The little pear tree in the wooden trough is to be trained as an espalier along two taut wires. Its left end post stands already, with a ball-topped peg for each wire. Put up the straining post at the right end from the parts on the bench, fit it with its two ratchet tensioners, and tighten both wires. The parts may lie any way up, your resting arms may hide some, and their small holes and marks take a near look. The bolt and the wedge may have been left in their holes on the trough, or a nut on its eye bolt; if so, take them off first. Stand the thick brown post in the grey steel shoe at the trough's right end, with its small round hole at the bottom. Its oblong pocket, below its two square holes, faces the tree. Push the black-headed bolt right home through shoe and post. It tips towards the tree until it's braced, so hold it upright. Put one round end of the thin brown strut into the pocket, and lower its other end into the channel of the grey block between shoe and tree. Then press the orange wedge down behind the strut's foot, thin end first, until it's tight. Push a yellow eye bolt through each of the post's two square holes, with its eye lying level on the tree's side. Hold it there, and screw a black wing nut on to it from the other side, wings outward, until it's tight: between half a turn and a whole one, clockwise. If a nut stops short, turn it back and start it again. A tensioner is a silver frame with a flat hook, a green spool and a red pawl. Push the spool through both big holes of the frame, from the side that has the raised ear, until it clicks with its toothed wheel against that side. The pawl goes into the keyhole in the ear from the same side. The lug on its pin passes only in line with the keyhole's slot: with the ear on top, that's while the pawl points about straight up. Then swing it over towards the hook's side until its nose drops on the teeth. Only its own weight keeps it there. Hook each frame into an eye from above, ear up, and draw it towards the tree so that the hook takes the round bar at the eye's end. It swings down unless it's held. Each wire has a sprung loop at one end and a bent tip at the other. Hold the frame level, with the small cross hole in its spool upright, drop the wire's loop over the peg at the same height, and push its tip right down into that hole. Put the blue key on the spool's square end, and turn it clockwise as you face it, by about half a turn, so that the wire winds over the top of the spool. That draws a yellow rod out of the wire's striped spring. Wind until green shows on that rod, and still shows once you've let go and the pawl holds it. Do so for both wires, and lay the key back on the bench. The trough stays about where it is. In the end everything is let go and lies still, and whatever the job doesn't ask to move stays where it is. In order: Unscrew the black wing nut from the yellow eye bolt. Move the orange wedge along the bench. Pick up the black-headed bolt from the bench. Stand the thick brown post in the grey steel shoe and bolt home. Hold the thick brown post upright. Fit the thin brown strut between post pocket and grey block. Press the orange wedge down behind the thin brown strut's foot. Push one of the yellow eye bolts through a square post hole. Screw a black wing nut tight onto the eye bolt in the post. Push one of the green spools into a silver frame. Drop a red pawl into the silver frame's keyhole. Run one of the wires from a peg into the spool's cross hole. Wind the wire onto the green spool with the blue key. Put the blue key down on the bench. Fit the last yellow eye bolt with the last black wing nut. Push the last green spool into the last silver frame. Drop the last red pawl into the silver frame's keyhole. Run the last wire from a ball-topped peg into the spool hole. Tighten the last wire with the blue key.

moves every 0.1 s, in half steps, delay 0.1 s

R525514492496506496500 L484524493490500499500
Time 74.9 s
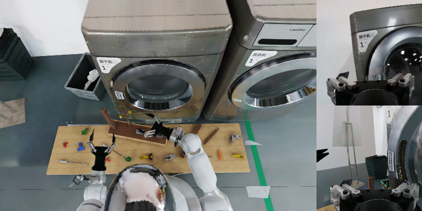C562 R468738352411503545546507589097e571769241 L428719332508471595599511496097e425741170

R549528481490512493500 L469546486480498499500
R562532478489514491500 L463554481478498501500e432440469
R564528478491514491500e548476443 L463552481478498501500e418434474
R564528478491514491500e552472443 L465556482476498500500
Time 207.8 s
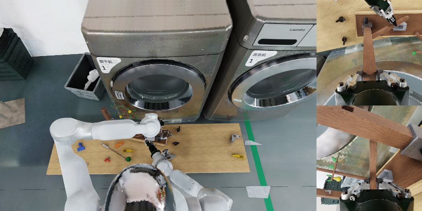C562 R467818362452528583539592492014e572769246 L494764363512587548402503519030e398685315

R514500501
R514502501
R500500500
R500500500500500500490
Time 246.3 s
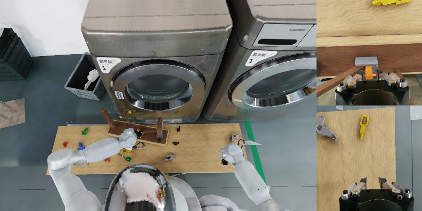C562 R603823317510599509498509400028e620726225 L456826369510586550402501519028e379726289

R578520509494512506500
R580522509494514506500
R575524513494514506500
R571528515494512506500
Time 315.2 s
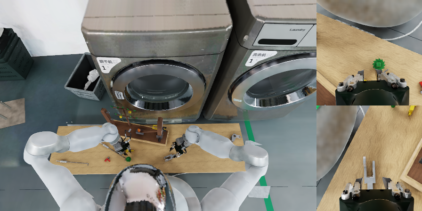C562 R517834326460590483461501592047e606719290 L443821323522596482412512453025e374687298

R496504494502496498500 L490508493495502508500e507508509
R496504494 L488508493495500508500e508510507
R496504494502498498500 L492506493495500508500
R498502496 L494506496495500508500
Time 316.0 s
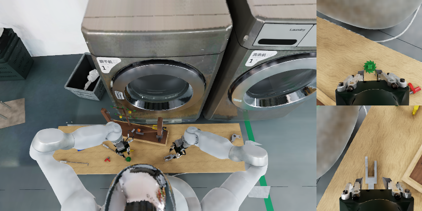C562 R517835325462591484459499591047e606719290 L439822321513596476412500453025e378688302

hold
hold
R498512496 L502512496
R497524492500502500500 L505524492
R495528490 L503530492
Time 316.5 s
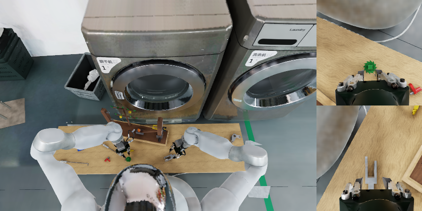C562 R516837325462591484460499592047e606720290 L440825320513596476411500453025e379689302

R495526492 L500526494
R496518496 L500518496
R496516496 L502514498
R494514498 L502514498502498500500
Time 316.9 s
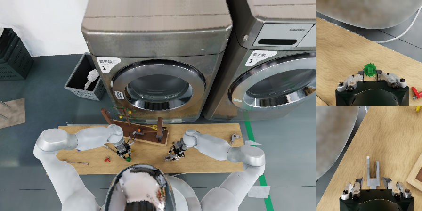C562 R515841323462591484460499592047e604722291 L441829319513596476411500453025e380691303

R494514496 L500516496
R496512498 L500514494
R496512498 L500512496
R494512498 L502510500
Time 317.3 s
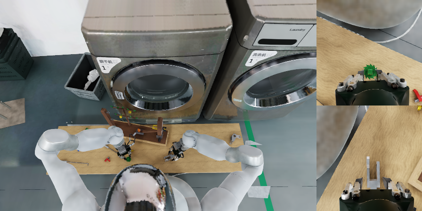C562 R514843323462591484460499592047e603723291 L441831318513596477412500453025e380693303

R496508496500502502460 L500506500500500500475
R500504498500502502460 L500502500500500500475
R502500500500500500464 L500502502500500500486
R502500500500500500470 L500502500500500500489
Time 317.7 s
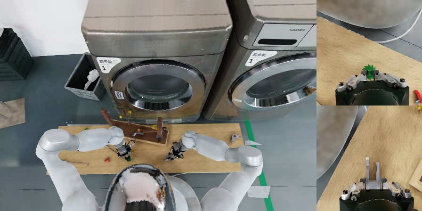C562 R514844323461591484461499592030e603724291 L441832318513596476412500453012e380693303

R502500500500500500470 L500500500500500500489
R500500500500500500470 L500500500500500500489
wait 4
R494474504500504498490 L502480502502498498490
R487450507500506498490 L504460504506496496490
R469434516500510498490 L507456511511494493490
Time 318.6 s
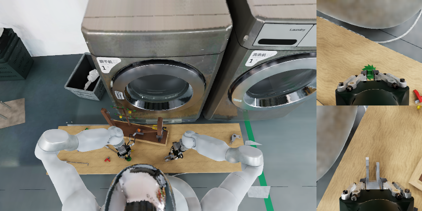C562 R513840323462591485463500593030e604722291 L441829319514597479413502451012e378692301

R463436520500514496490 L513462511513494489490
R463450514500510500490 L511472509511496491490
R459454513500512498490 L515476511513496491490
R457452519500516496490 L519476515519492487490
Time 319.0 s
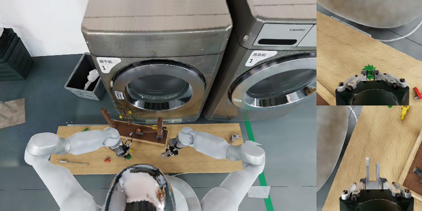C562 R508830327464593489474502596030e603720293 L443823321521597488415512448012e372688295

R444442522500516498490 L517476513519492487490e461502455
R448444523500518496490 L517476511517492487490
R446442522500518496490 L521474513517492485490
R446442522500516496490 L517476511517492485490
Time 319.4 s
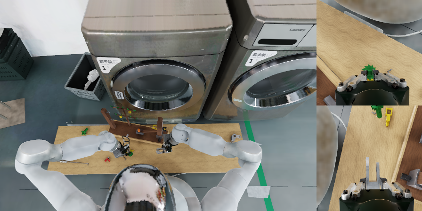C562 R498819331466594493488503599030e598714300 L445819325531595504421527446012e365688287

R448444525502516496490 L517476511519492487490
R468456522503516488490e424334593 L517476511519492487490
R471464510499514488490e419366567 L519476511517492485490
R465462512501512490490 L515478513517490487490
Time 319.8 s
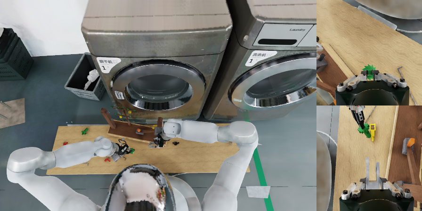C562 R488807336467594497501503600030e589693313 L448815327538591517427541446012e361689280

R463458518501514490490 L515476513517490487490
R459454517501516492490e416404528 L519476511517492487490
R462454532503514492490e416412520 L517474515521492485490
R465460538501514492490 L519472515523490484490
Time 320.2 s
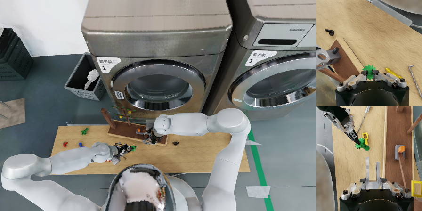C562 R479796340472596501515504599030e572673320 L451810332545582534436557448012e357690274

R474470536502510494490 L513480509515492489490
R481478549502506496490e446458504 L517478509517492487490
R484482561500506496490e442462504 L519468521525488482490e492520473
R493490550502504496490 L512482507515492489490
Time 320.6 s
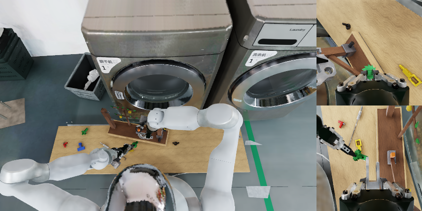C562 R474791350475597502522504598030e562664322 L454805335550570550447571454012e356692270

R499498550 L513480511515492489490
R502502560e456486503 L520466523525490484490
R501500550e456478499 L514482507515494489490
R503502542 L514482507515494489490
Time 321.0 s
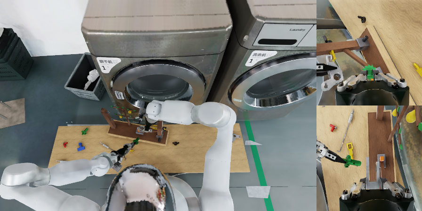C562 R473790360475597503523503597030e555662322 L456802337552560561456580459012e355697268

R501504542 L518468523525488484490
R501502542 L521470519525488482490
R502500530 L521470519525488482490
R501500514e480490499 L509484513515492489490e504534494
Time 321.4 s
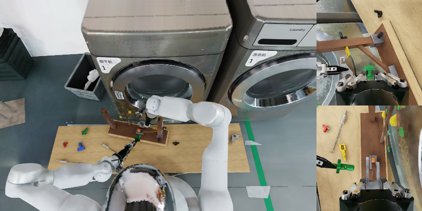C562 R474791365475597503522503597030e551661322 L460796341553543573468590471012e356701269

R500500506e482486497 L509488511513494491490e505534490
L507478518517492489490
L513482515517492489490
L505490510510494495490
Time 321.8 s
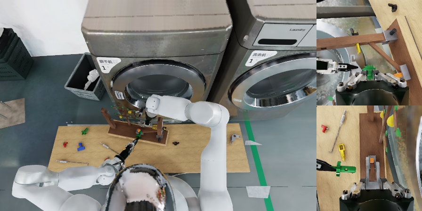C562 R474791366475597503522503597030e548660322 L462792344551529581477595480012e358708269

L505492508506496494490
L505486510509496493490
L507488509511496493490e507528488
L505488510510496495490e505530486
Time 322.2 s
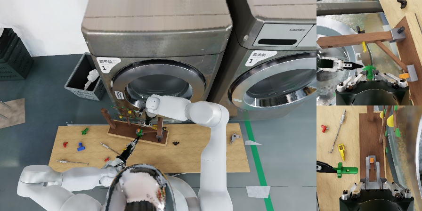C562 R474791367475597503522503597030e548660322 L464790345550522584482597485012e360713269

Re490492497 L505488510508496495490
Re490492497 L505486510508496495490
L504494506506496496490
L502498504
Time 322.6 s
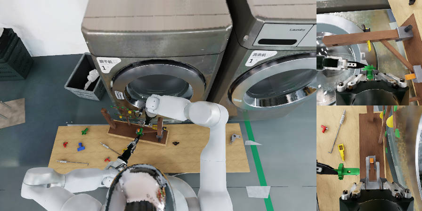C562 R473791367475597503522503597030e547659322 L465788347548515586486599491012e361717268

hold
L500496504
L500496504
L500496502
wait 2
L500498506
L497498510502498502490
